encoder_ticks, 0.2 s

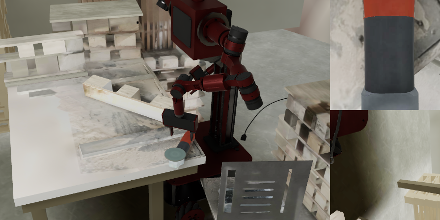R joints 35 -91 -108 -61 -162 56 83, -100 -274 -103, 86 1 -51, 50 -21 84, 91. L joints -15 20 38 -125 -97 65 86, 303 473 113, -19 -19 -96, -71 70 0, 92. Camera 1002 1906 1270, -33 -78 -54, -92 39 0
2442,1013,823,1353,205,2685,2995,91,1882,2276,2482,629,944,2789,3028,92

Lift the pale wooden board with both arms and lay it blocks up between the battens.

2450,1018,807,1297,262,2697,2943,92,1882,2276,2482,629,944,2789,3028,92
